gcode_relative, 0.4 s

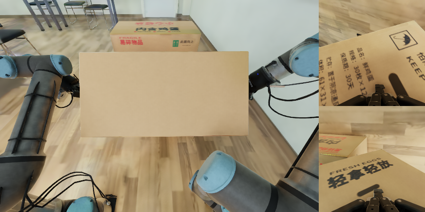R 393 -352 563, 20 48 -85, -97 1 -22, 0. L 404 286 554, -24 -85 -48, 91 -2 -42, 0. Camera -46 -5 973, 68 -2 -73, -3 -100 0

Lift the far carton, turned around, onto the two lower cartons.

T1 G91 G1 X0.3 Y-0.2 Z-0.2 A0.0 B0.0 C0.0 S0.0
T2 G91 G1 X0.3 Y-0.2 Z0.0 A0.2 B0.0 C0.0 S0.0
